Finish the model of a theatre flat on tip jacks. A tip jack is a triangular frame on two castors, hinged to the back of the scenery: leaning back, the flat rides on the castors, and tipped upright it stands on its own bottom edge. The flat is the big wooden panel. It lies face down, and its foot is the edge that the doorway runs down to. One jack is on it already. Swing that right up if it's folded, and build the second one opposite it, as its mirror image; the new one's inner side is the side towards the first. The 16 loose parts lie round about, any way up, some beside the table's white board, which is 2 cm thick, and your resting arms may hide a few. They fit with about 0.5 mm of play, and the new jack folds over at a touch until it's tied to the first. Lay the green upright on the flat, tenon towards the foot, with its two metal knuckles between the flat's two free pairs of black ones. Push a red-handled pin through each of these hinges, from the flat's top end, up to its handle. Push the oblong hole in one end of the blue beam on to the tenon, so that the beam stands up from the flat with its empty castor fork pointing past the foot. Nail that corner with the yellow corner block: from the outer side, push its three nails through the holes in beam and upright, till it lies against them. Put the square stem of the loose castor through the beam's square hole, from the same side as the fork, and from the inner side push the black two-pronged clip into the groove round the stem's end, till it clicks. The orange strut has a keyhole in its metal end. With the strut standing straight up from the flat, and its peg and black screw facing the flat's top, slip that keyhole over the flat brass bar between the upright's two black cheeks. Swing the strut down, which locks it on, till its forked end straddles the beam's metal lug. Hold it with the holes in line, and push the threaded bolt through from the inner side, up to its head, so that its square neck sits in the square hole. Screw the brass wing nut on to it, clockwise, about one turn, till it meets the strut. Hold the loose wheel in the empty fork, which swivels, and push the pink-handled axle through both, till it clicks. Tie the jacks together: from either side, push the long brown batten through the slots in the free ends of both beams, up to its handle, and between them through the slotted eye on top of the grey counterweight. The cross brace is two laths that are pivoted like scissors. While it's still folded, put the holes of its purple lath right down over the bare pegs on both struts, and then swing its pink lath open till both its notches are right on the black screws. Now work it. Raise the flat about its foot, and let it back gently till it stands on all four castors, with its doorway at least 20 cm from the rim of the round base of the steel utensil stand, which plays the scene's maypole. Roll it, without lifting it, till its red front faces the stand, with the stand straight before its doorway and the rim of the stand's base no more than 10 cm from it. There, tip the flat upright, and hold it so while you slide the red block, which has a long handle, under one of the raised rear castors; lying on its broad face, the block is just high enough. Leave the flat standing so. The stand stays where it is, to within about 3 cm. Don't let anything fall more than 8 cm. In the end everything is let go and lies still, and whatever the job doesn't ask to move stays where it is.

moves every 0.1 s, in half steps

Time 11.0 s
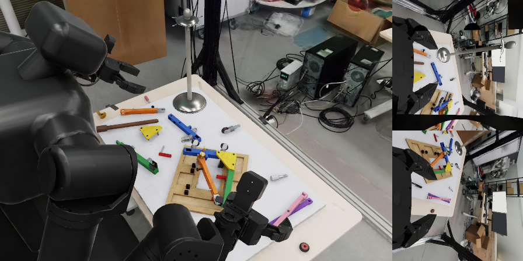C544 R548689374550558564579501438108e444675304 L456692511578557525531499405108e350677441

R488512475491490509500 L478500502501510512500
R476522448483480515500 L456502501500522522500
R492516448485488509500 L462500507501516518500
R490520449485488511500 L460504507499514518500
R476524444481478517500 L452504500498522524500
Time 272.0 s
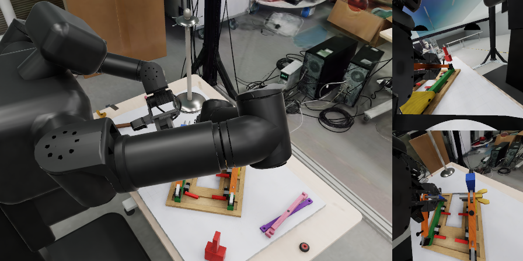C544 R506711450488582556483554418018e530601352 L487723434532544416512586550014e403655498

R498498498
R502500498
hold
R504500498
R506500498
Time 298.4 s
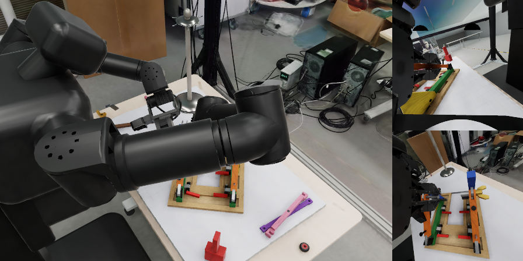C544 R504711450489583555482553417018e530600354 L487723434532545416512586550014e403655498

R482496503
R484496503
R484496501
R486496501
R488496501
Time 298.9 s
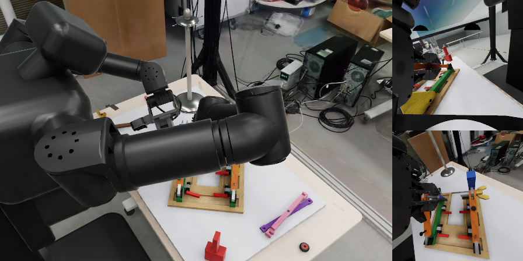C544 R504710450488583555482553417018e530600353 L487723434532545416512586550014e403655498

R490498501
R492498501
R494498500
R496498498
R498498498
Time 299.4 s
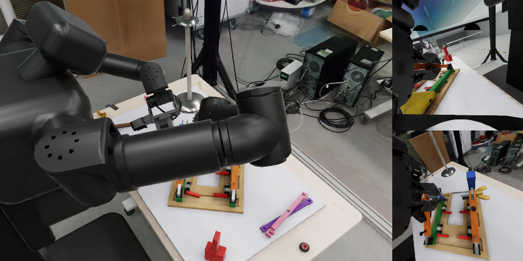C544 R504710450487582555483553417018e530600353 L487723434532545416512586550014e403655498

R500498498
R502500498
R504500498
R506500498
R508500497
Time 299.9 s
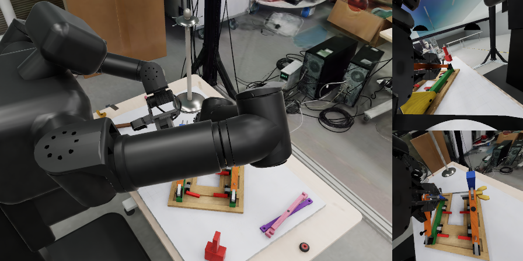C544 R504710450486582555483553417018e530600352 L488723434532545416512586550014e403655498

R506502500504502498490
R506502502
R506500502
R506498504
R504498502496500500490
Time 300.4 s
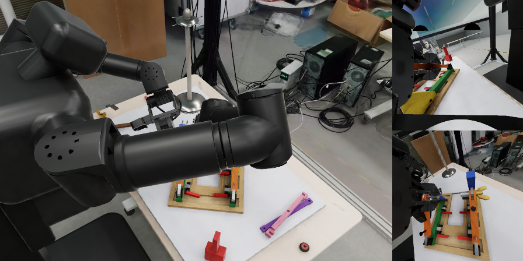C544 R504710450486582556483554418018e530600352 L488723434532545416512586550014e403655498

R504496502494500500490
R502496500494502500490
R500496500494502500490
R500498500500500500490
R498500502
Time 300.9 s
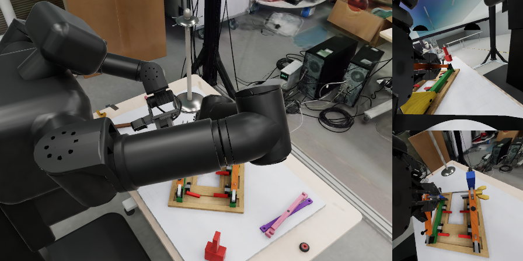C544 R504710450486583554483551416018e530599353 L488723433532544416512586550014e403655498

R498502502504500500490
R500500504
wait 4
R502498502
R502496502
R500496502
R498496502
R496498502
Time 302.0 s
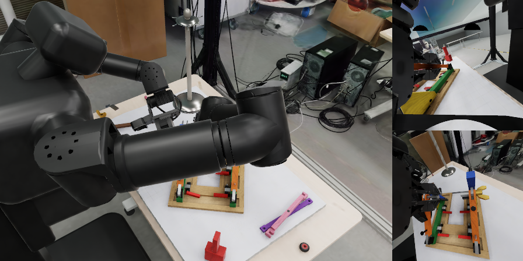C544 R504710450486583555483552417018e530600352 L488723433532545416512586550014e403655498

R494498502
R492498503
R490500505
R488498505
R488498507
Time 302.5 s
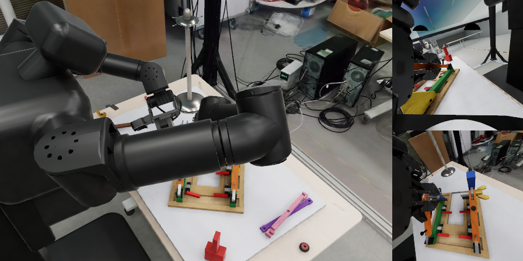C544 R504710450487583555482552417018e530600353 L488723433532545416512586550014e403655498

R486496507
R483496507
R480496506
R478494506
R476496506
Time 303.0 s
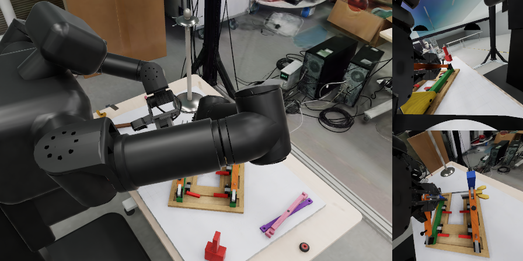C544 R504710450488583554482552417018e530599353 L488723433532545416512586550014e403655498

R474496506
R472496506
R470498506
R469496508
R469496508
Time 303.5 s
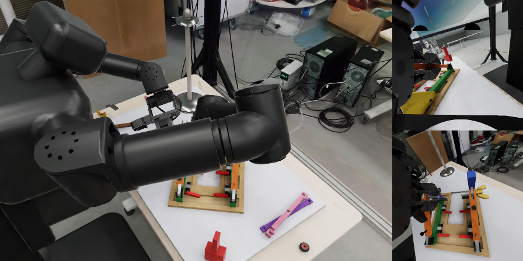C544 R504710450489583554482552417018e530599354 L488723434532545416512586550014e403655498

R469496508502496504490
R468496506502496504490
R468494506502494504490
R468494506502494504490
R468494506502494504490
R468494506502494504490
R468494506502494504490
R468494506502494504490
R468494506502494504490
R468494506502494504490
R468494506502494504490
R468494506502494504490
R468494506500494504490
R470496506502494504490
R474496506502494504490
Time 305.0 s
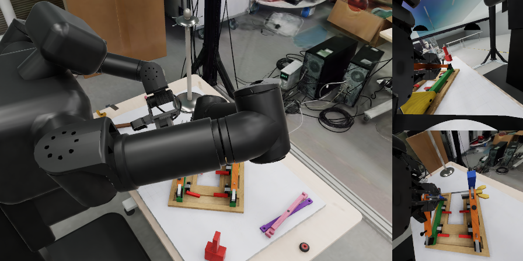C544 R504710450490583555482553417018e530600354 L488723434532545416512586550014e403655498

R476496504502494504490
R478496504502496506490
R480496504500496506490
R482496501
R484496501
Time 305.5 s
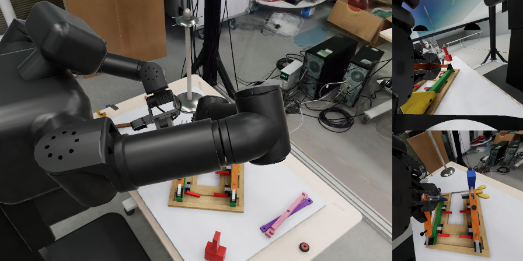C544 R504710450489583555482553417018e530600353 L488723434532545416512586550014e403655498

R486496501
R488496501
R490496501
R492496501
R494496498
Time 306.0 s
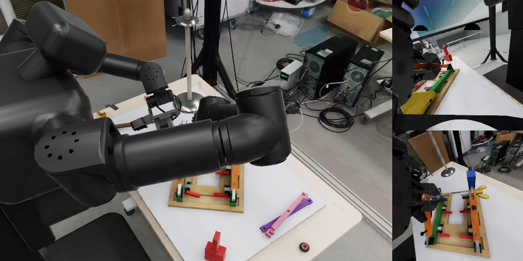C544 R504710450487583555482553417018e530600353 L488723434532545416512586550014e403655498

R496498498
R498498498
R500498498
R502498498502498500490
hold
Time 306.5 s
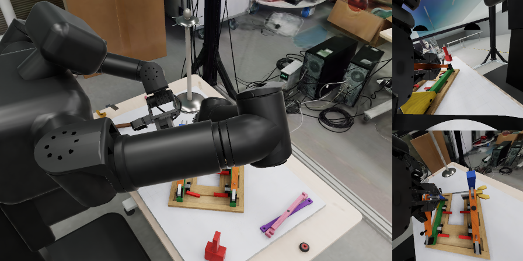C544 R504710450486582556483553417018e530600352 L488723434532545416512586550014e403655498

R504500498
R504500498
R506500500502502500490
R504498502
R504498502
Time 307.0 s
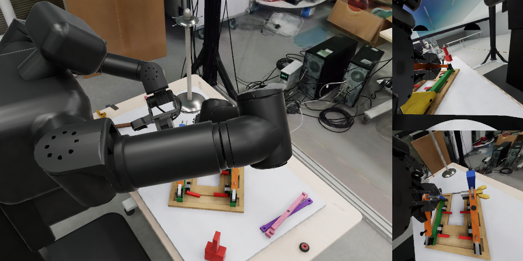C544 R504710450486581557483554418018e530600352 L488723434532545416512586550014e403655498

R502496502498500498490
R502494502494500500490
R500496500492500501490
R500496500
R498498500
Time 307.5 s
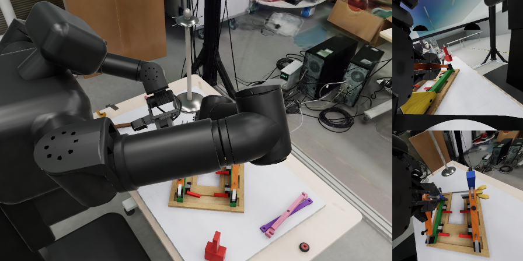C544 R504710450486583554483551416018e530599353 L488723433532544416512586550014e403655498

R498500500502502500490
R498498502
R498498502502500500490
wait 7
R500496502
R502496500
R500496500
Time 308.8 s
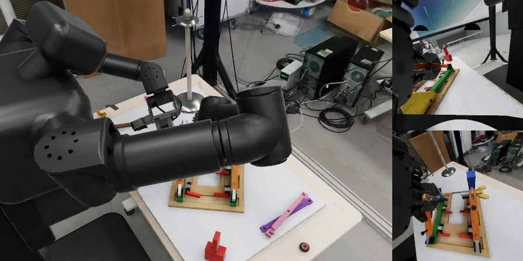C544 R504710450487583555483552417018e530599352 L488723433532545416512586550014e403655498

R498498500
R496500500
R494500502
R492500505
R490500505
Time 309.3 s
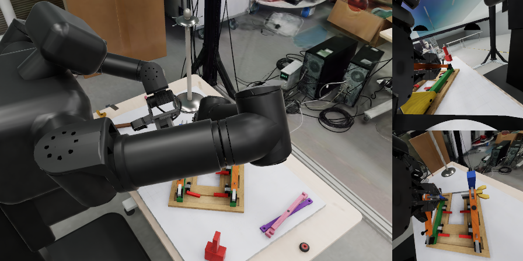C544 R504710450487583555483553417018e530599353 L488723434532545416512586550014e403655498

R488498505
R486498505
R484498505
R482496503
R480498504
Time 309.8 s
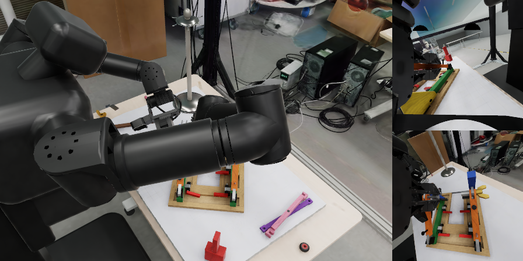C544 R504710450488583555482553417018e530599353 L488723434532545417512586550014e403655498

R478498504
R476500504
R474500506
R472500506
R470498506
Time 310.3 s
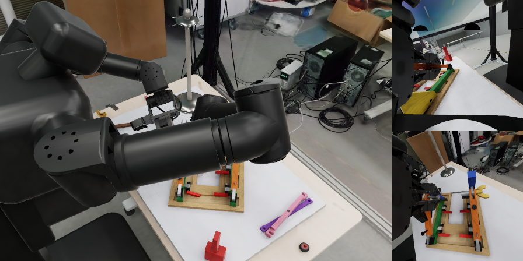C544 R504710450489583555482553417018e530599354 L488723434532545417512586550014e403655498

R470498506
R472498506502496504490
R472498504502496504490
R472498504500496504490
R472498504500494504490
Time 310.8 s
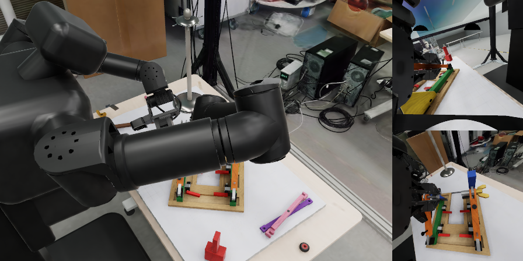C544 R503710450490583555482553417018e530599354 L487723434532545417512586550014e403655498

R472496504500494504490
R472496504500494504490
R472498504500496504490
R472498504500496504490
R472496504500494504490
R472498504500494504490
R472498504500494504490
R472498504500494504490
R474498504502494504490
R478498504502494504490
R480498502500496506490
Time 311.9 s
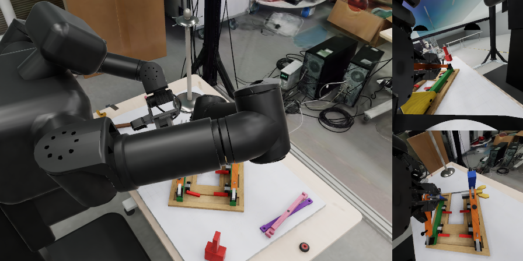C544 R503710450490583555482553417018e530600354 L487723434532545417512586550014e403655498

R482498501500496506490 L502500496
R484498501
R486498499 L502500496
R488498499 L502500496
R490498499 L502500496
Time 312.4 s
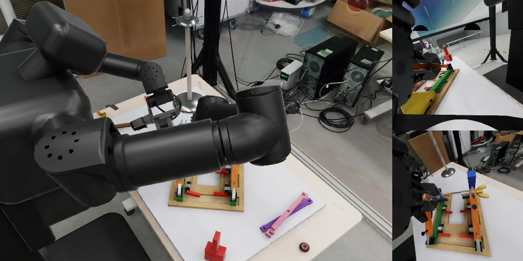C544 R503710450488582555482553417018e530600353 L487723434532545417512586550014e403655498

R492500499 L502500496
R494500498
R496500498 L502500496
R498500496
R500500496
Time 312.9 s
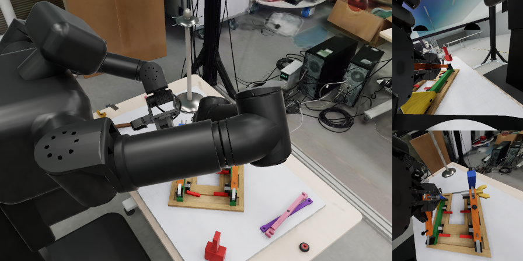C544 R503710450487582556482553417018e530600352 L487723434532545417512586550014e403655498

R502500496
R504500496
R506502496
R506502498502500498490
R506502498
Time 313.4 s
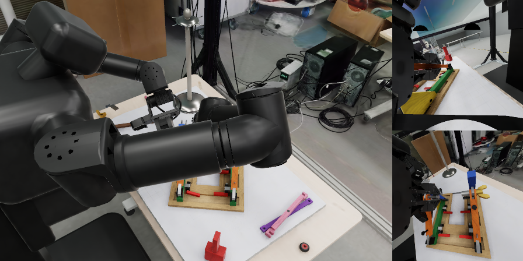C544 R503709450486582556483554418018e530600352 L487723434532545417512586550014e403655498

R506502500
R506500502
R504500502498502500490
R504498500494502500490
R502498500492500501490
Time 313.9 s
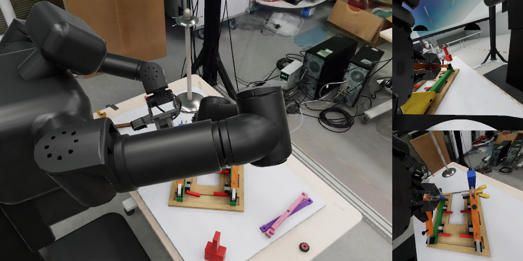C544 R503709450486583555483552417018e530599352 L487723434532545417512586550014e403655498

R502498498494500500490
R500500498
R500502498502500500490
R500502500
hold
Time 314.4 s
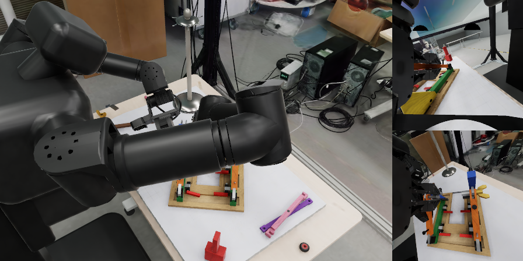C544 R503709450486583555483552417018e530599353 L487723434532545417512586550014e403655498

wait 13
R502500500
R504498500
R504498500
R504498500
R502498500
R500500502
R496500504
R494500504
R494498504
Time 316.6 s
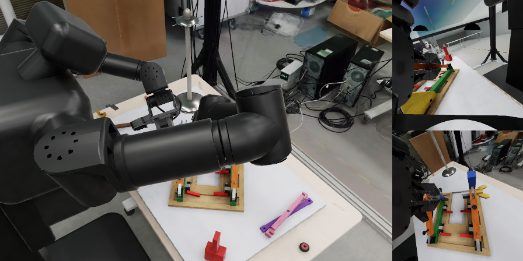C544 R503709450486583554483552416018e530599353 L487723434532545417512586550014e403655498

R490498505
R488496505
R486496505
R484498503
R482498503
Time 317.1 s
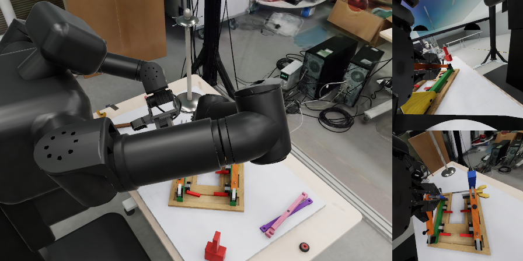C544 R503709450488583554482552417018e530599353 L487723434532545417512586550014e403655498

R480498506
R478500506
R476498506
R475498508
R475498508
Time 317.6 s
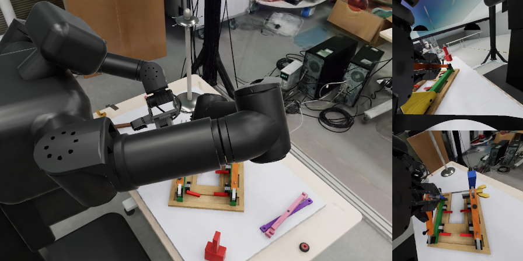C544 R503709450489583554482552416018e530599354 L487723434532545417512586550014e403655498

R476498506
R476498506
R476498506
R476498506
R476498506
R476498506
R476498506
R476498506
R476498506
R476498506
R476498506
R476498506
R478498506
R480498506504496502490
R482498505
R484498503 L502500496
R486498503 L502500496
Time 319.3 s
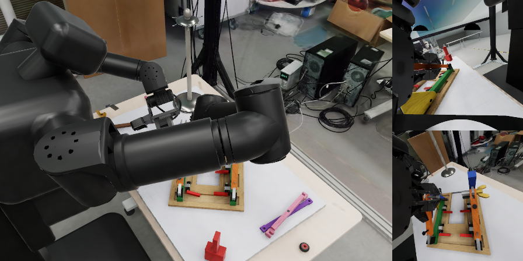C544 R503709450489583555482553417018e530599354 L487723434532545417512586550014e403655498

R488498501 L502500496
R488498501 L502500496
R490498501 L502500496
R492498501 L502500496
R494500500 L502500496
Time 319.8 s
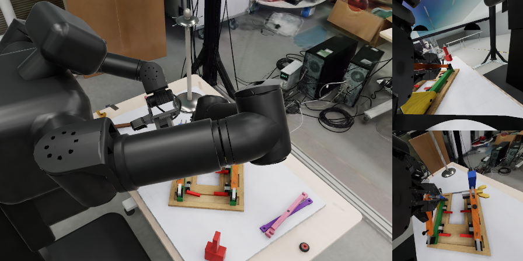C544 R503709450488582555483553417018e530599353 L487723434532545417512586550014e403655498

R496500498 L502500496
R498500498 L502500496
R500500498 L502500496
R502500498 L502500496
R504500498 L502500496
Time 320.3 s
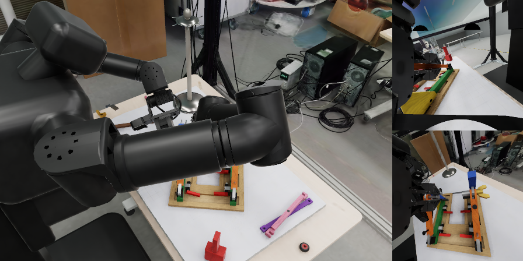C544 R503709450487582556483554417018e530599352 L487723434532545417512586550014e403655498

R506500498 L502500496
R506502500502500500490 L502500496
R504502502504500500490 L502500496
R504500502
R504498504500502500490
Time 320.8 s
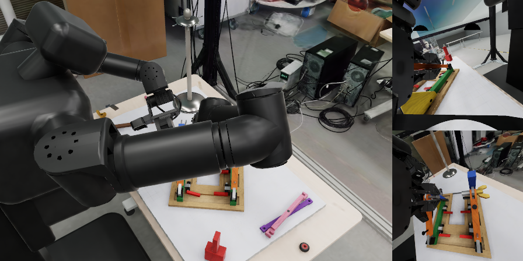C544 R503709450486581557483554418018e530600352 L487723434532545417512586550014e403655498

R502498502496502500490
R502496502492502501490
R500496500492500501490
hold
R498500500500500500490
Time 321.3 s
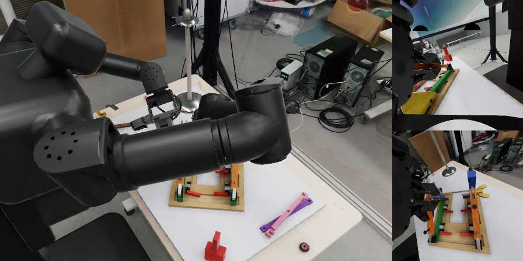C544 R503709450486583553482551416018e530599353 L488723434532545417512586550014e403655498

R498502500504500498490
R498500502
hold
hold
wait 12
R500498502498500502490
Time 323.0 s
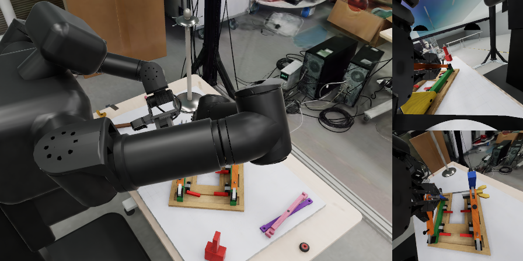C544 R503709450487583554483552416018e530599353 L488723434532545417512586550014e403655498

R502496502494500502490
R502498504500500500490
R503498508506500498490
R502502506510500497490
R500504506512500497490
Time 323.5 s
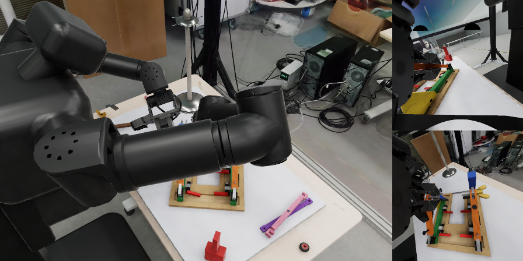C544 R503709450487582556483554418018e530599352 L488723434532545417512586550014e403655498

R498504502506502500490
R498504498498502500490
R496500496492500503490 L500500496
R496498496488500503490
R496496500490500503490
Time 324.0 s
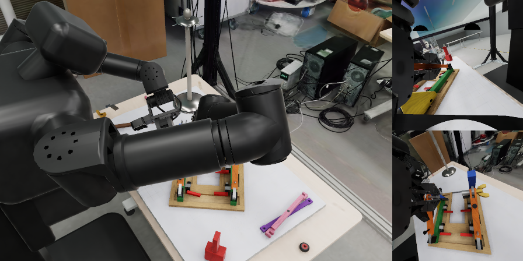C544 R503709450487583554482551416018e530599353 L488723434532545417512586550014e403655498

R496494502494500500490
R496498504502500500490
R496500504508498499490
R496500504506498500490
R496500502
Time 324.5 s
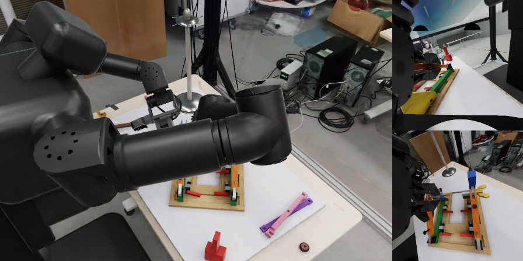C544 R503709450487583555483552416018e530599352 L488723434532545417512586550014e403655498

R496500502
R496500502
R496500502
R496500502
R496500502
R496500502
R496500502
R496500502
R496500502
R496500502
R496500502
R498502500
R500504498504500500490
R502504502508500499490
R502506504510500497490
R500502506
